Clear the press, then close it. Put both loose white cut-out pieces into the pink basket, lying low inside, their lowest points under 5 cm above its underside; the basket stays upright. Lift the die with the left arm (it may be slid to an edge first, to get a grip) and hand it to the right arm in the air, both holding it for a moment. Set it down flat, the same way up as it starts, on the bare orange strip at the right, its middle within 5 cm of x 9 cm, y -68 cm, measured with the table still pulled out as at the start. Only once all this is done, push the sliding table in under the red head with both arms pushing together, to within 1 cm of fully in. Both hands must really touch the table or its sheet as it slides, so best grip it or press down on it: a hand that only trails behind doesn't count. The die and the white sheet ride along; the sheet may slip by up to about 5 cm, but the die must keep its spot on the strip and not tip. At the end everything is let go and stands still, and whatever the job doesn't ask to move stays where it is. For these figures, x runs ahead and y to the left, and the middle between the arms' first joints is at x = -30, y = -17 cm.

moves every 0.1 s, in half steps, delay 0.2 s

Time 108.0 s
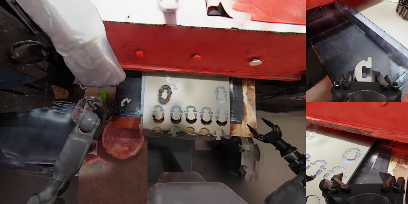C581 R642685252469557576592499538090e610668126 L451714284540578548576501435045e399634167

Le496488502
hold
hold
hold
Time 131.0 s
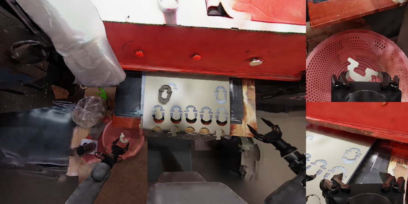C581 R642685252469557576592499538090e610668126 L446750218521584550592501460074e404619131

L498554496494500502500
L498564496492500504500
L502568496492500502500
L498554498494500502500
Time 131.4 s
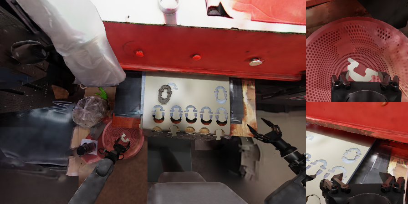C581 R642685252469557576592499538090e610668126 L445762218519587546592501460074e407630133

L498546494494500502500
L498538494494502502500
L498532494
L498526496496500502500e514522499
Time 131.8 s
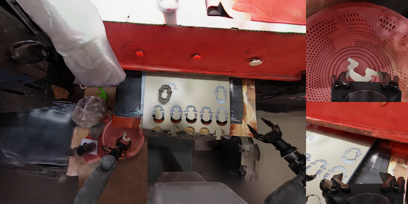C581 R642685252469557576592499538090e610668126 L446772218518589543592501460074e411639134

L502522494
L500516498
L498514498
L500514496498502500500
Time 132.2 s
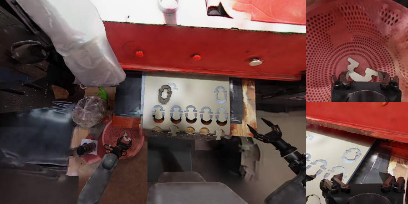C581 R642685252469557576592499538090e610668126 L445777218517590541592501460074e414643135

L502514496
L500514496498500502500
L502510494
L500506494
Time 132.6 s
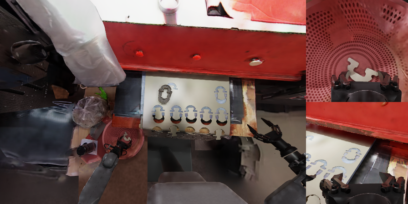C581 R642685252469557576592499538090e610668126 L445779218517590541592501460074e414645135

L498504496
L500502496
hold
L500502496
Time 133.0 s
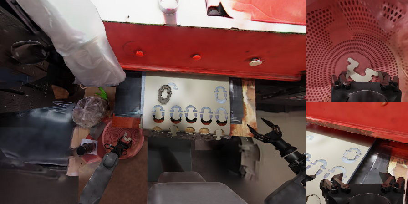C581 R642685252469557576592499538090e610668126 L445780218516590540592501460074e415645136

L500502496
L502502496
L502502496
L500502496
L500502496
L500502496
L500502496
L500502496
L500502496498502500516
L500500498498502500516
L500500500500500500511
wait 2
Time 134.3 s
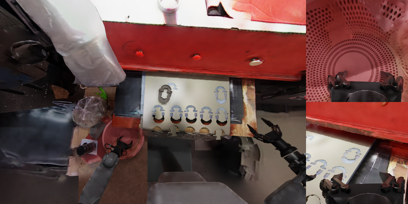C581 R642685252469557576592499538090e610668126 L445780218516590539592501460087e415645136

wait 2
L500464500
L500426500
L500394506500498500500
L504380504
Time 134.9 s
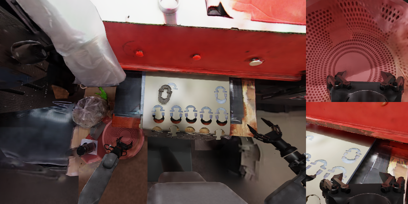C581 R642685252469557576592499538090e610668126 L445776217516591539592501461089e413641135

L508374504500500500500
L508376504500498500500e473408483
L514376507e485414479
L515376509
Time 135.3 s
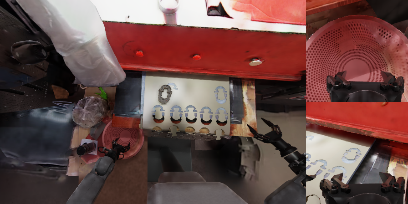C581 R642685252469557576592499538090e610668126 L444750217514591539593501463089e405622132

L525378523504498498500
L536384532506498498500
L553396549508498498500e492476504
L563406561510498497500e480490533
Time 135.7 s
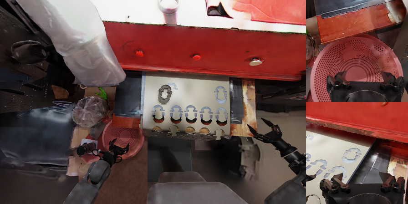C581 R642685252469557576592499538090e610668126 L448727220514591540594501465089e404611128

L565434559508500498500
L561458553508500496500
L557468549508502496500e464504578
L540478532e464484578
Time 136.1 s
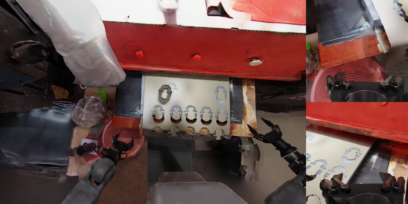C581 R642685252469557576592499538090e610668126 L459713232514588546595501468089e401609134

L542486534504502500500
L550490541506500498500
L557486549508502498500
L538492532e484388725
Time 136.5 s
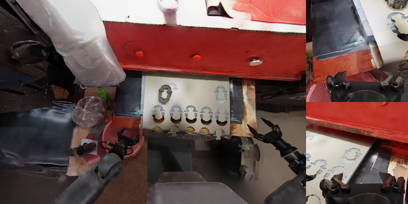C581 R642685252469557576592499538090e610668126 L468709240515586549595501468089e395609151

L536492536504500500500e507374748
L539488548506498500500e526374765
L551486563508498500500e541372790
L549486560508498500500e545364788
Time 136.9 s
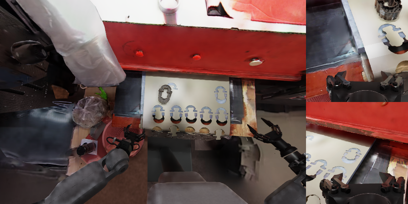C581 R642685252469557576592499538090e610668126 L475708245517584551595500468089e392608167

L557484565510500499500e560352807
L564482573510502501500e573342819
L566482579512502501500e587338822
L549486566510502505500e587332794
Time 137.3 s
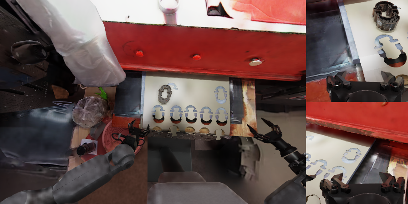C581 R642685252469557576592499538090e610668126 L483707252518582554595498470089e394613179

L538488568510502507500e596334769
L524486577513500511500e602350735
L504486586513498517500e598380681
L492488571513498515500e561436589
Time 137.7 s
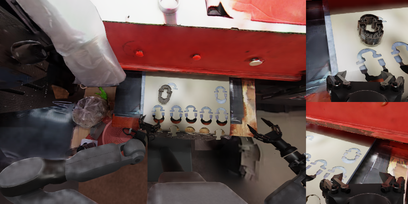C581 R642685252469557576592499538090e610668126 L500705261524579557595493469089e402606210

L522492547508498504500
L542494542506498498500
L551488547506500498500
L536492538504500498500
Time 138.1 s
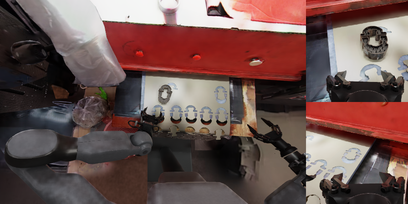C581 R642685252469557576592499538090e610668126 L502703272518576562596501471089e413596229

L530494532504500498500
L523498525504498498500
L523496523
L517498517
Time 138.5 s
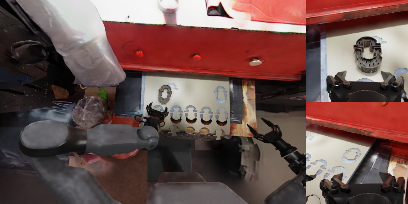C581 R642685252469557576592499538090e610668126 L510701280519573565596501471089e420597236

L515496515502500500500
L511498511
L511498509
L509498510502500500500
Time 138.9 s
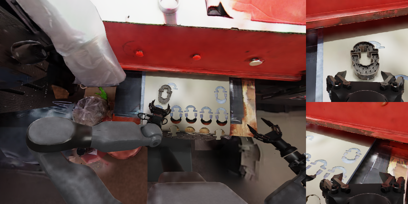C581 R642685252469557576592499538090e610668126 L513701283519573566596501471089e423598238

L508498508
L508500508
L508498508
L504500504
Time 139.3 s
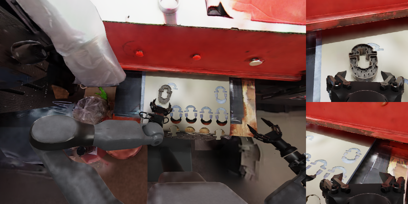C581 R642685252469557576592499538090e610668126 L515700284519572567596501471089e424598240

hold
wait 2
L502516508
L505532518
L505536524
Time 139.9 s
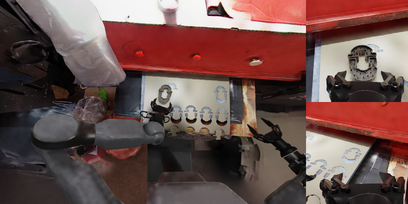C581 R642685252469557576592499538090e610668126 L516701285519572567596501471089e425599240

L503536524
L503528518e506526502
L501520512e502524500
L500510508502500498460
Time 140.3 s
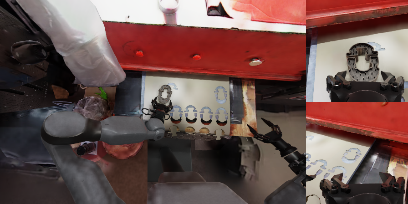C581 R642685252469557576592499538090e610668126 L517708290519572567596501471089e428603242

L500502504502500498460
L498500500500500500460
L500500500500500500460
L500500500500500500460
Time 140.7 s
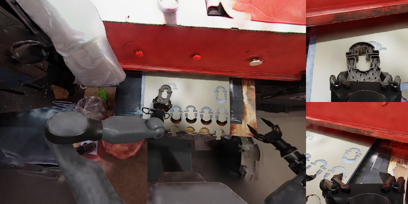C581 R642685252469557576592499538090e610668126 L517710291520571567596501471078e428605242

L500482496
L500466492
L502450492
L506444498
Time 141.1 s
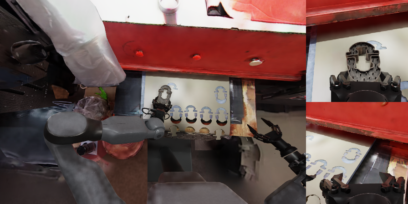C581 R642685252469557576592499538090e610668126 L516709289519572566596501471079e427604242

L506462500
L506482504e492502494
L502492504e494506494
L502492506
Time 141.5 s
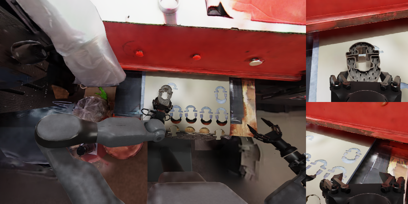C581 R642685252469557576592499538090e610668126 L517702288519572566596501471079e425600240

L502492506
L502492506
L502492506
L502492506
L502494504
L502494502
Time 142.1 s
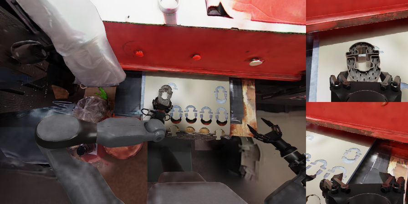C581 R642685252469557576592499538090e610668126 L517702288519572567596501471079e425601240

L500496502
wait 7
R476500507500490500500 L518496493500514500490
R453502514498480498500 L533492486500528500490
R437502519498474498500e558468489 L537490482500534500490
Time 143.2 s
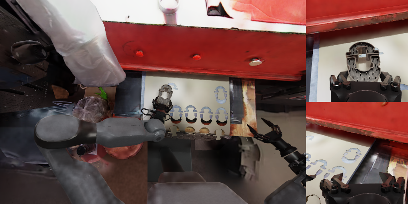C581 R641685252468557576592499539090e611668126 L518701288521572567595501469079e424601240

R433500522500472498500e569458486 L535492482500536502490
R429506516496468496500 L537492482500536502490
R427506518496468496500 L537492484500536500490e492492492
R429502520498468498500e573464518 L537492486500536500490e492496492
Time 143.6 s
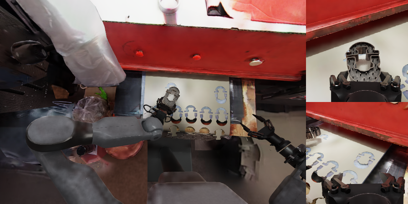C581 R629685256456557569584499555090e620663126 L526699285538571559584500446078e423596239

R429502522498470498500e581456520 L537490488500534500490
R431508518496470496500 L539488488500534502490
R429504518498468496500 L537490488500536502490
R429500522498468498500e577460552 L537492486500536502490e510490507
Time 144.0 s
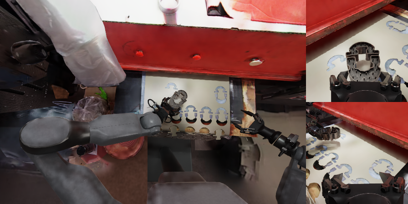C581 R614686260443559557570499571090e634657130 L535696281552571547566500425078e423594238

R429500522498468498500e583450558 L535494488500536502490e513496509
R431506518498468494500 L541490488500536500490
R433504520498470496500 L539490488500534500490
R459498514500482498500e545468550 L524492499500518500490
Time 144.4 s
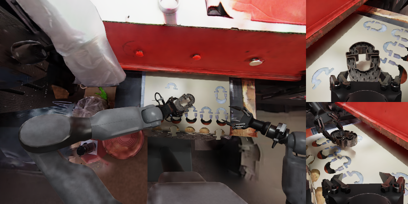C581 R598687264432561541551499586090e648650142 L545694276564572528539500408078e426591241

R467498514500484498500e542462544 L520494499500516500490
R464504510498482498500 L524494493500522500490
R463502512498484498500 L526494495500520500490
R476500509500490498500 L516496501500512500490e508506508
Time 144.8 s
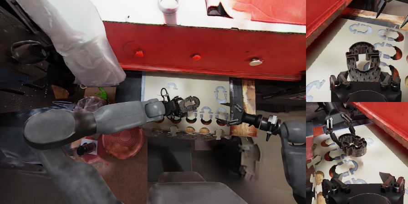C581 R590686267428561532541500591090e656645151 L549693275567572518526500403078e430589243

R480498507500490498500e522476531 L514496499500510498490e506508504
R480500507500492500500e522474531 L514498495500510498490
R484500507500492498500 L512500495500508500490
R486502505500494498500 L510500495498506500490
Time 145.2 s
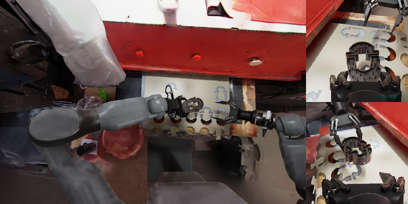C581 R584686268426562526533500595090e660642159 L553692274569571511514501401078e433588245

R488498507500494500500 L508498498500506500490
R490500505 L508498500500506500490
R490500505500496500500 L510498497500506500490
R488500503500494498500e511484519 L510498499500506500490
